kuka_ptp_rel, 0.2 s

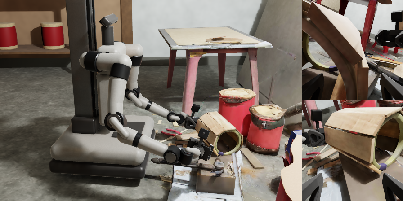R joints 2 29 5 -81 26 -3 -84, 518 -185 236, 27 96 -8, 93 -28 -22, 69. L joints 11 14 1 -78 28 -16 -74, 509 94 199, 46 -87 19, -88 -41 26, 65. Torso joints 35. Base. Camera 450 -1590 957, -12 93 -34, 99 13 0

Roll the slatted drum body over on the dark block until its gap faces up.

R: GRIP(68.0)
L: PTP_REL {A1 -0.10, A2 -0.13, A3 0.00, A4 0.13, A5 -0.04, A6 0.00, A7 0.17}
L: GRIP(21.1)
